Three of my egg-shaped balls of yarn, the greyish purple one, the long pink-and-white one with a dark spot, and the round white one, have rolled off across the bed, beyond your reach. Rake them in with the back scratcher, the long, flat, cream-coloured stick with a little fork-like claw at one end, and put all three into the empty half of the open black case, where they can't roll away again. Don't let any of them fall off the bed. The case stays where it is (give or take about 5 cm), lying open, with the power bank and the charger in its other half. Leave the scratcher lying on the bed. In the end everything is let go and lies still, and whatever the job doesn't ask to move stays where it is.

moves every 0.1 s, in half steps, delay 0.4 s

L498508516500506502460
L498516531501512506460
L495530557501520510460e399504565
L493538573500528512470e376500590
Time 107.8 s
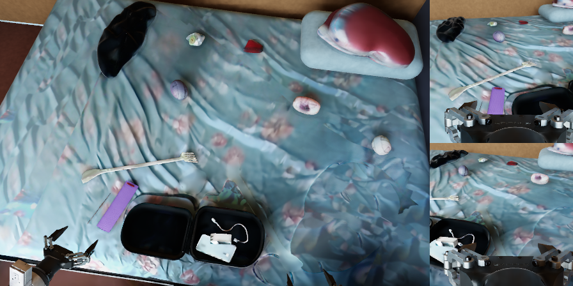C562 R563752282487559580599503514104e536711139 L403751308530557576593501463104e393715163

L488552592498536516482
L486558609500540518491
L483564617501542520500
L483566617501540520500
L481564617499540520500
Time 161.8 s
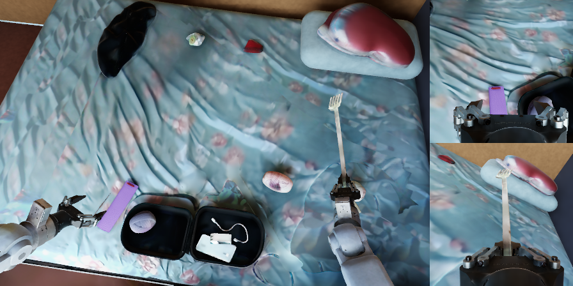C562 R613775364529545585592462489013e602706217 L406758331537574556584501445087e336652226

R478600489499520520490
R497596494499506506490
R509576495
R506556497e471524508
R502534502e474520505
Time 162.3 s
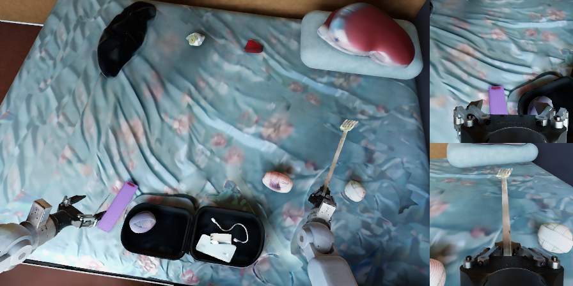C562 R601794359537556574589501454013e588725218 L406758331537574556584501445087e336652226

R502530498
R504516498
R500506500
hold
hold
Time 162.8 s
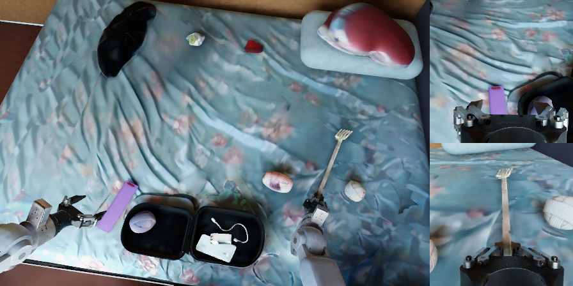C562 R601809359537557573588502453013e581731220 L406758331537574556584501445087e336652226

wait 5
R500500500500500500527
R500500500500500500528
R500500500500500500523
R500500500500500500508
hold
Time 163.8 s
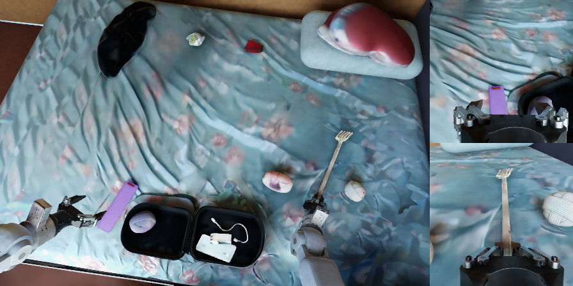C562 R602811359537557573588502453015e580731221 L406758331537574556584501445087e336652226

hold
hold
hold
hold
hold
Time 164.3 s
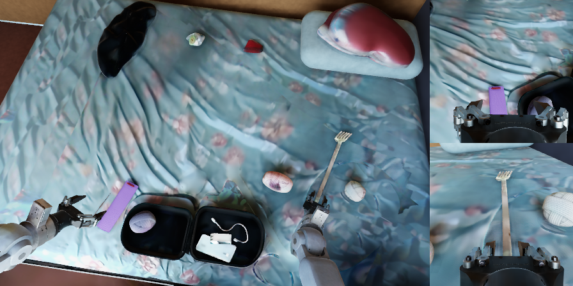C562 R602811359537557573588502453040e580731220 L406758331537574556584501445087e336652226

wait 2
R500482498500500500540
R497464494500500500540
R497432490500500500540
R492412487500500500535
R479398491498484496523
R465400494495468495512
R460430501491452489500e555442475
R452460506486440486500e552438493
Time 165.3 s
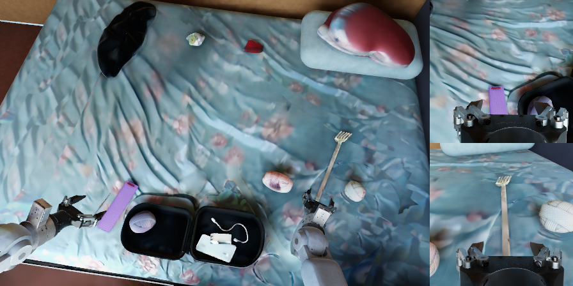C562 R601802357538558572588502453085e584728217 L406758331537574556584501445087e336652226

R454482504482436484500
R459480509482434484500
R459484509482434484500
R467486508484434482500
R467488508484434482500
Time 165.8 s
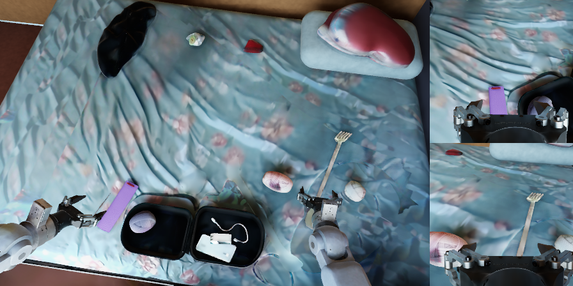C562 R591786357513562577599491490103e596715213 L406758331537574556584501445087e336652226

R467486510482436484500
R468484514484438484500
R466484516484438484500
R468504516486446486500
R471516522489456489500
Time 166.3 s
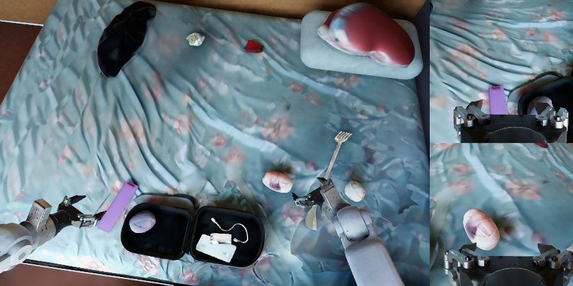C562 R577783358477575562583481553103e603701225 L406758331537574556584501445087e336652226

R482532514493476493500
R494532515498492496500
R504522503
R500508502
R502498502
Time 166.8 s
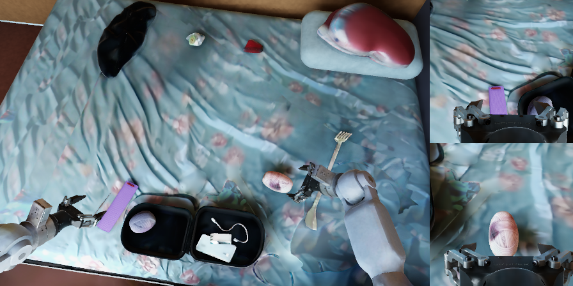C562 R567783361462585537545482587103e599697245 L406758331537574556584501445087e336652226

hold
hold
hold
R494516503
R489532507
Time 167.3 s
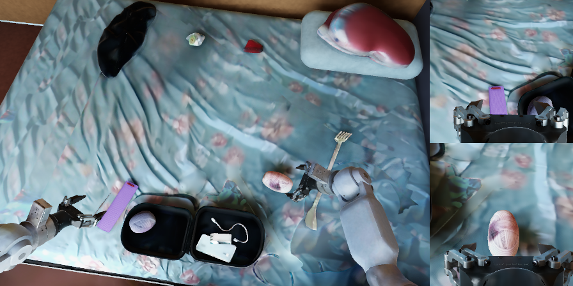C562 R567787362462585535543483588103e597699249 L406758331537574556584501445087e336652226

R479558511
R477576511
R477576513
R482568516
R488550516
R491538511
R501520504
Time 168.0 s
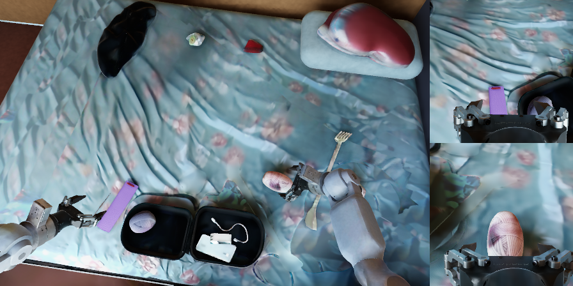C562 R562798365461585536543482589103e592703253 L406758331537574556584501445087e336652226

R502508500
R504502499
R504502499
R504502499
hold
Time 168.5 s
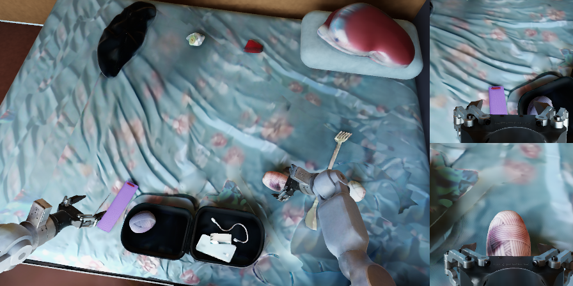C562 R558807368462585535543483589103e585707258 L406758331537574556584501445087e336652226

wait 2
R502502500500500500460
R502502498500500500460
R500502498500500500460
R498500500500500500465
R498500500500500500473
R498500500500500500474
R498500500500500500474
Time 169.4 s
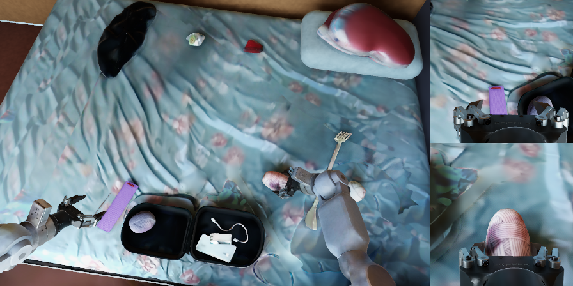C562 R559807368462585535543483588072e585707258 L406758331537574556584501445087e336652226

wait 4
R492484497
R485466494
R470436490
R458416489
R435404482502498504490
R418400476503500506490
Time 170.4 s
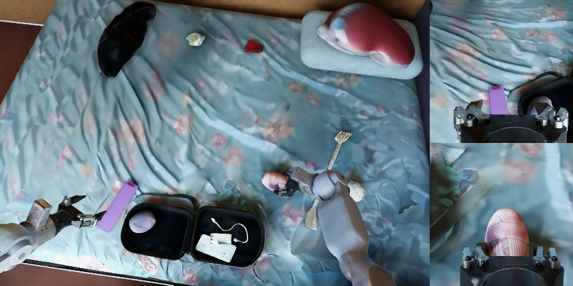C562 R558806367462586535544483588067e587707257 L406758331537574556584501445087e336652226

R399416468501502506490
R386434460501502508490e508514471
R373458450501504510490e496530470
R372474448499508510490
R366484444500506512490
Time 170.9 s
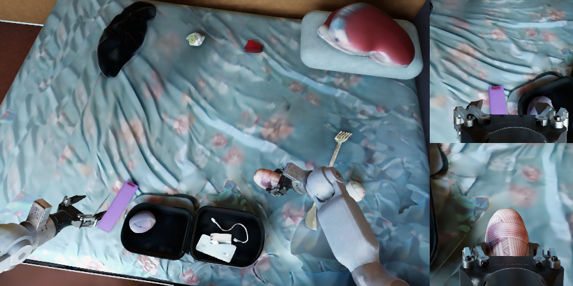C562 R546786362462585536546484587067e594703249 L406758331537574556584501445087e336652226

R364482449500506512490
R368484446500508512490
R382486446499506504490
R375490439499504506490e489458558
R372486446499506508490
